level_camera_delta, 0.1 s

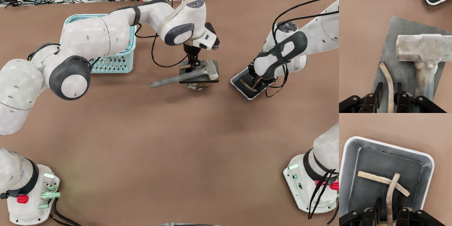R 400 1050 685, 0 100 1, 80 0 -61, 28. L 92 965 724, 6 100 3, 28 1 -96, 29. Camera 1071, -1 89 45, 100 1 0

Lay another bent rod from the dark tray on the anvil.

R500500500500500500497 L499503498499500500496
